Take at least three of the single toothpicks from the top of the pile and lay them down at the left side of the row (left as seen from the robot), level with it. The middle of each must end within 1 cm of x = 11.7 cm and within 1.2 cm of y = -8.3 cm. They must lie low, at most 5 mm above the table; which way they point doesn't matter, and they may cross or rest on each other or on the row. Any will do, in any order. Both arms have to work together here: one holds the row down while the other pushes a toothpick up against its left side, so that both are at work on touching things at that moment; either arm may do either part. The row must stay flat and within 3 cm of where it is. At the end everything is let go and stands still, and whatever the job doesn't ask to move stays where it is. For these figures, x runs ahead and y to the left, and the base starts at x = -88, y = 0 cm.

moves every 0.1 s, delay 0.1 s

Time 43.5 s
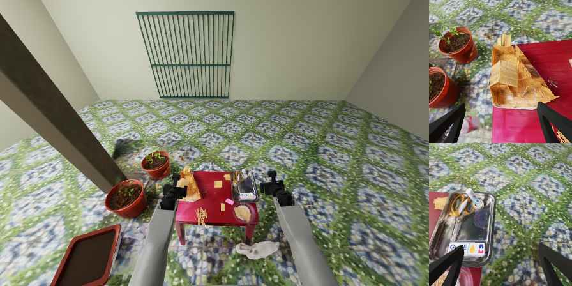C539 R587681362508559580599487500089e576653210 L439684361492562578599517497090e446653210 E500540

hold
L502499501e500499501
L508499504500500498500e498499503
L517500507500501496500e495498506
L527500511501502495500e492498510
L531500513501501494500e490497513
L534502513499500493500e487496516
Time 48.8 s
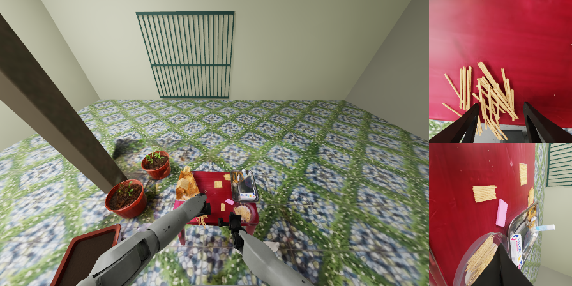C539 R527727336494556583509418556000e592651213 L480741339504600501599496509056e425636258 E500540

R486511501501495492500 L499506494e493494505
R491508501500497495500 L500506493e492492506
R495503501500498498500 L499504493
R498501501 L499502496
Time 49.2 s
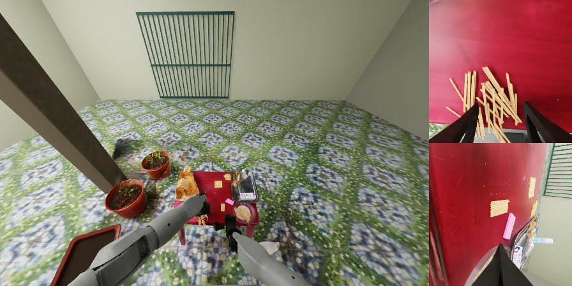C539 R522732335493556583497417556000e589651218 L479742340504600502599496509056e424635260 E500540

L499502496
L499502496
L499502496
L499502496
L499502496
L499502496
L499502496
L499501496
L499502496
L499502497
L499501497
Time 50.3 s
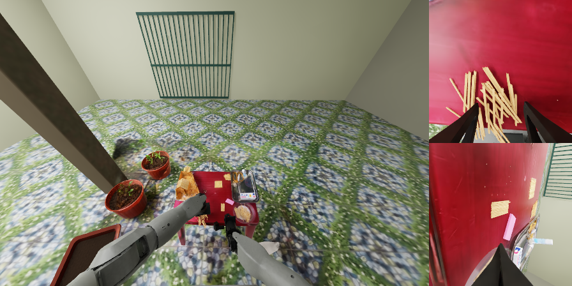C539 R521732336493556583496417556000e588651218 L479742340504600503599496510056e423634260 E500540

L499501497
L499501497
L499501497
L499501497
L499501497
L496502497499500500491
L492503497498500500491
L492503496498500500486
L493503497499500501492e494493507
L494503497e494492508
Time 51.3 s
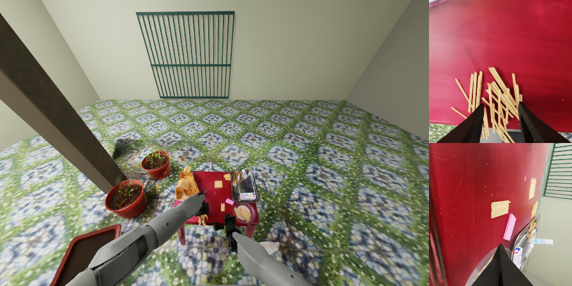C539 R521732336493556583496417556000e588651218 L477742339504600501599496509041e423634261 E500540

L495502498
L494503497499500501492
L492503496499500502492
L491503496499500501484e494493505
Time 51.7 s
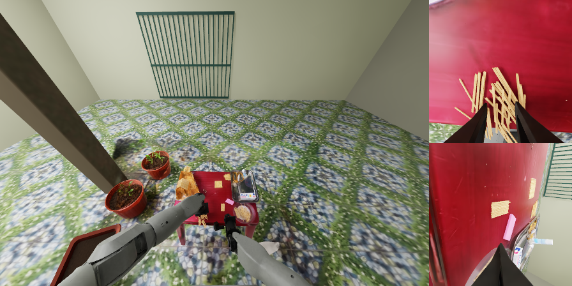C539 R521732336493556583496417556000e588651218 L476742339503600501600497509032e421632263 E500540

L491503496500500501489e492491506
L491502497500499500484
L493503497500500500490
L496503497
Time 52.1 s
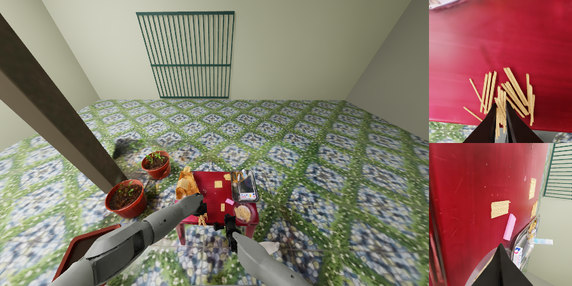C539 R521732336493556583496417556000e588651218 L474742339503600501600497509011e419630264 E500540

L498503497
L498503497
L497503497
L498503497
L498503497
L497503497
L498503497
L498503497
L498503497
L498503497
L498503497
L498503497
R496501505 L498492500
R492503511500499499500 L498482503
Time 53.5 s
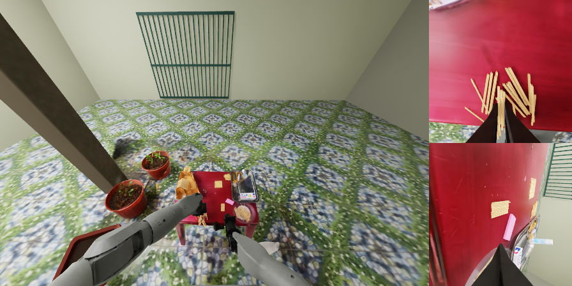C539 R521733336493556583496417556000e588651219 L473742339504600501600496509009e418630264 E500540

R488505515 L510477508503502502500
R487504516501498500500 L525474516507503501500
R489506515 L538479520509504500500e510493517
R492508513 L548485520508505498500e518494520
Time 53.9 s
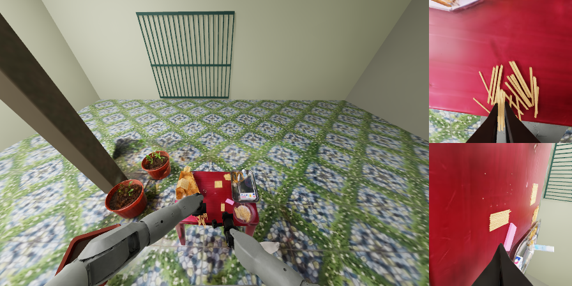C539 R518736341492556582494417556000e583651223 L474738338498600503600501507009e416629264 E500540

R496505508 L534486520506504499500
R496505508501499501500 L534486523507503499500
R497509509 L535490522508503500500
R500509507500499500500 L525493516505502500500
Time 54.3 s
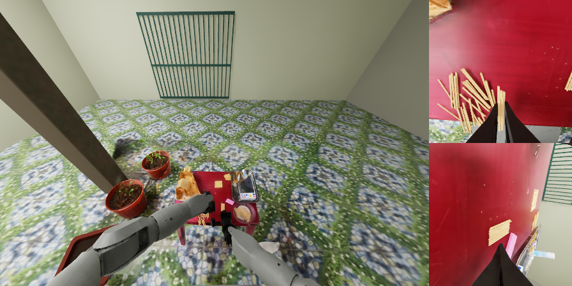C539 R516739344490555583493417555000e579651227 L487736343499599511600500502009e422628269 E500540

R499505505 L532493515505503500500
R499502503 L534494518507504500500
R499502502 L530493517506503500500
R500502500 L530493514504503499500
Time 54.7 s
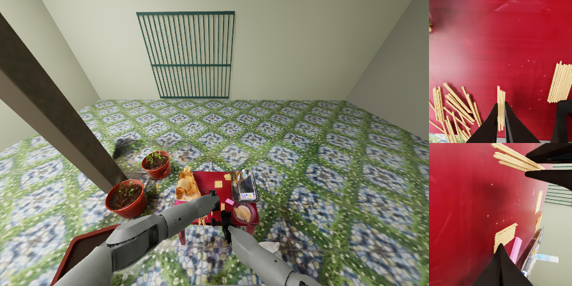C539 R516742345490555583492417555000e577651229 L496737346498598518600503498009e429630271 E500540

R500502499 L524495515505502499500e517496512
R501503499 L520496516505502500500e516495511
R501503498 L518494515504502500500
R501504498 L517493515504501499500
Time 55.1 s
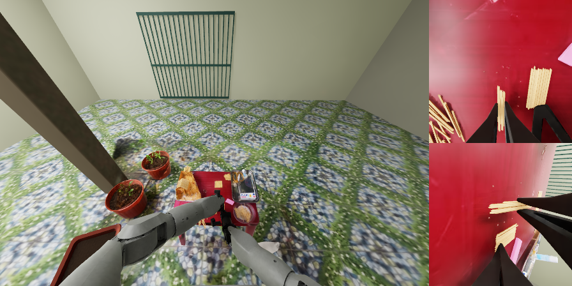C539 R516742346489554583492416554000e576651229 L502739349498597522600504495009e435630274 E500540

R501503498 L515492511503501498500
R501503497 L510495508
R502504495 L507498509
R502504495 L506499511
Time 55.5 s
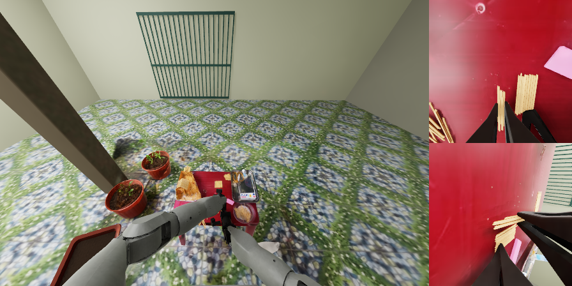C539 R515742346489554584492416553000e576651229 L505739350499597524600503494009e438630274 E500540

R502504494 L508499510
R502504493 L511497509
R502504494 L509495508
R502504495 L507494507
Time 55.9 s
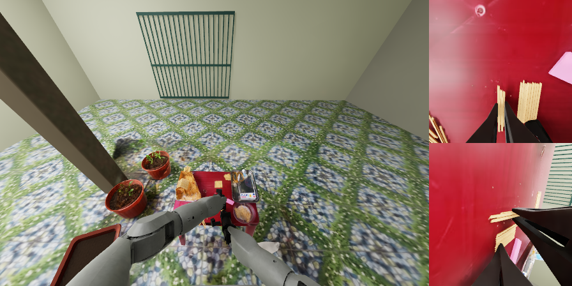C539 R515742346489553584493415553000e576651229 L506741352498597524600503494009e441630275 E500540

R502504495 L506494506
R502504495 L506493505
R502504495 L506493505
R501504496 L505494505
R501503496 L504494505
R501503497 L504495504
R501502497 L502496502
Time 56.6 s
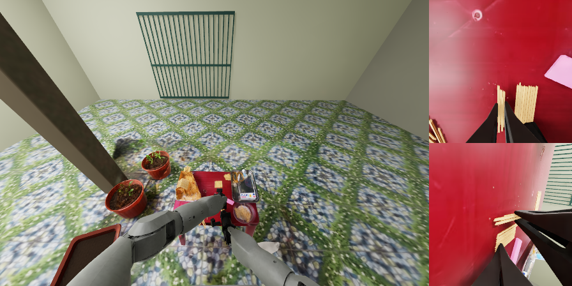C539 R515742345489553584493415553000e576651228 L506741353499597525600503494009e442630275 E500540

R500502497 L501498501
R501502497
R500502498 L500498501
R500502498
R501502498
R501502498
R501502498
R500501498
R501501498
R501501498
R500501498
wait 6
L501501498
L502503496
L503504494
L503505493
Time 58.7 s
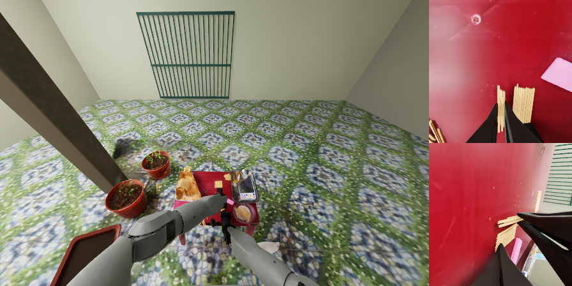C539 R515742345489553584493415553000e576651228 L507740353499597526600502494009e442630275 E500540

L504505494
L503504496
L502503496
L502503496
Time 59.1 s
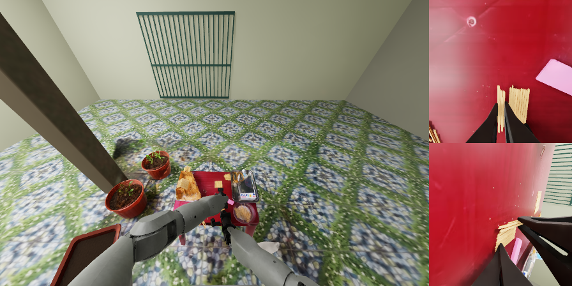C539 R515742345490553584493415553000e576651228 L509740354500596526600502494009e443630275 E500540

L501503496
L502503496
L502503495
L501503495
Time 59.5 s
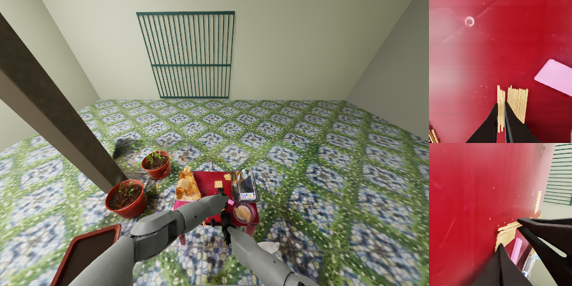C539 R515742345490553584493415553000e576651228 L509740354500596526600502494009e443630275 E500540

L501503496
L500503496
L500503496
L500502496
L500501497
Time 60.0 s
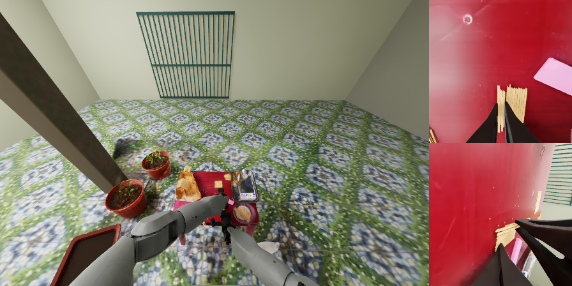C539 R515742345490553584493415553000e576651228 L509741353499597526600502494009e444630275 E500540

hold
hold
hold
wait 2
L500498501500500500534
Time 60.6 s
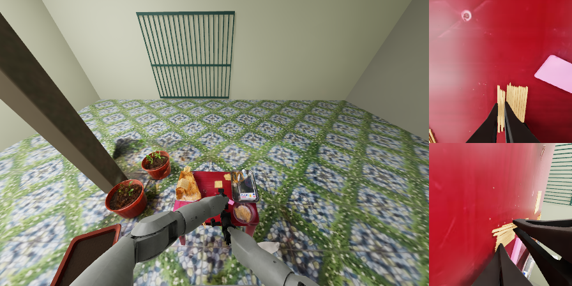C539 R515742345490553584493415553000e576652228 L509741352499597526600502494009e444630275 E500540

L500498501500500500534
L500500500500500500522
L499503498
L500504496
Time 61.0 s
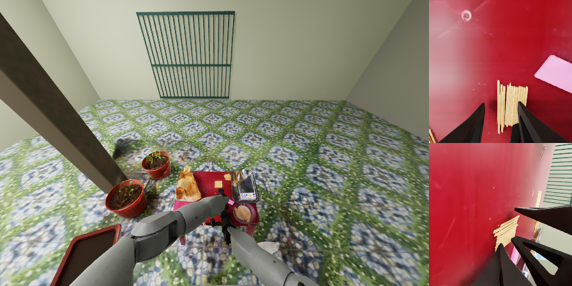C539 R515742345490553584493415553000e576652228 L509741352499597526600502494041e444630275 E500540

L499505495
L499505496
L499504497
L500503497
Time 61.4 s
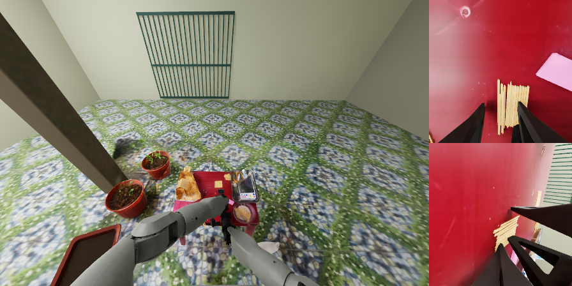C539 R515742345490553584493416553000e576652228 L509742352499596526600503494041e444631275 E500540

L500503497
L500503497
L500503497
L500503497
L500503497
L500503497
L500503497
L499503497
L500503497
L500503497
L500503497
L500503497
R500495501 L500501499
R500490503 L499499501
R494489499
R489488496
R483489493503499500500
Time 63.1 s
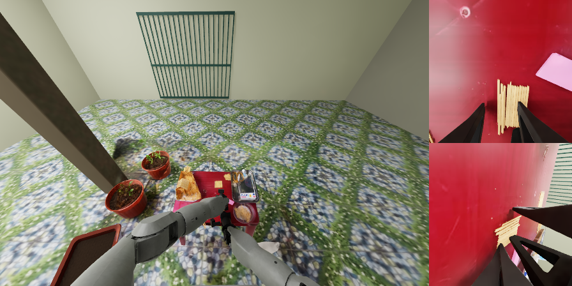C539 R515742343490557582493418557000e577652227 L509742352499596526600503494041e444631275 E500540

R479487496504499500500
R484488501504499501500
R484490502504499501500
R483493502504498502500
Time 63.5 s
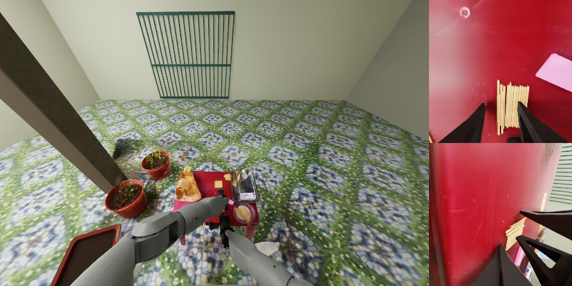C539 R513743340492557582492418557000e576652226 L509742352500597526600502494041e444631275 E500540

R485494505503498502500
R485495506502498502500
R487495509501498502500
R488496511500497502500
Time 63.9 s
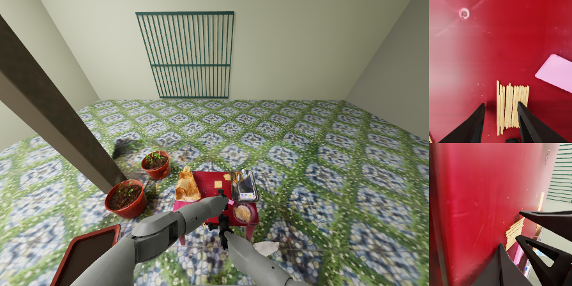C539 R512743340494554584492416554000e574652225 L509742352499597526600502494041e444631275 E500540

R489496512500497503500
R490497513499497503500
R500500500500500500500 L500500500 B500500500
R500500500500500500500
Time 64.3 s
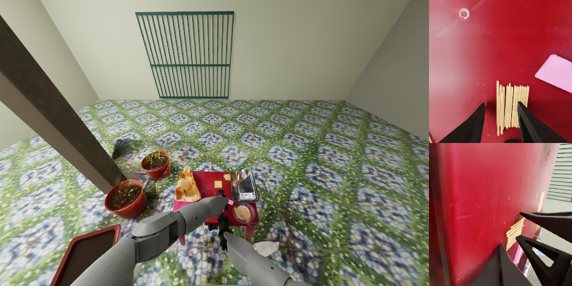C539 R512743339494555584492416554000e574652225 L509742352499597526600502494041e444631275 E500540

R496498500
R496497500
R498497501
R498497501
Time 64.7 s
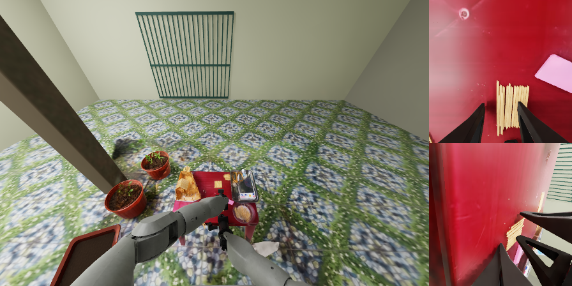C539 R512743339494555584492416554000e574652225 L509742352499597526600502494041e444631275 E500540

R499492503
R499487505
R494486505502498502500
R491485507504497503500
R489484510505497503500
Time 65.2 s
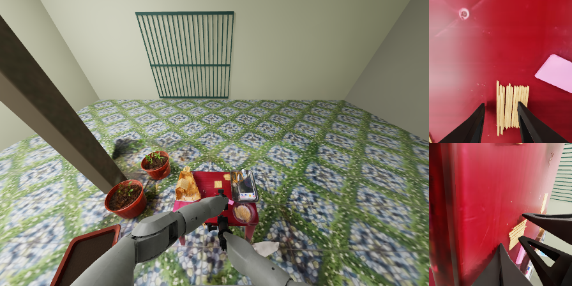C539 R511743337494558582492418557000e575652225 L509742352499597526600502494041e444631275 E500540

R487483511505496503500
R487485511505497503500
R488487511505498502500
R490489511504498502500
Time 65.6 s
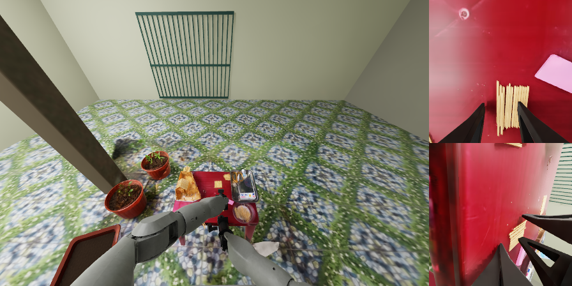C539 R511743337491557582492418556000e575652225 L509742352499597526600502494041e444631275 E500540

R490490511504498502500
R490490511503498502500
R490490510503498502500
R500500500500500500500
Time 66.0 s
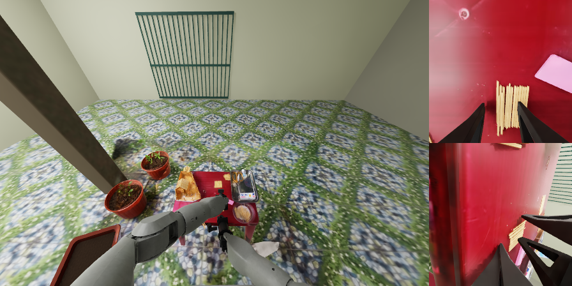C539 R510743337492556582492417556000e575652224 L509742352499597526600502494041e444631275 E500540

R500500500
R500494501
R499494501
R497494502
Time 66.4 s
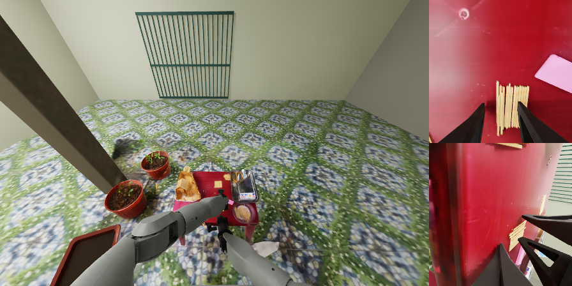C539 R510743337493557582492418557000e575652224 L509742352499597526600502494041e444631275 E500540

R497493503
R497493503
R497490504
R497486505
R498482505503499501500
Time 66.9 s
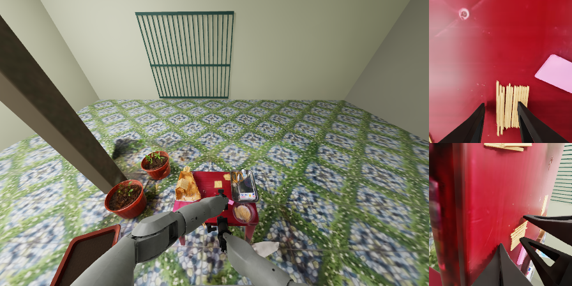C539 R510743336493559581492419558000e575652224 L509742352499597526600502494041e444631275 E500540

R498478507504499501500
R499477509505500500500
R499474513506500500500
R497475514506500500500
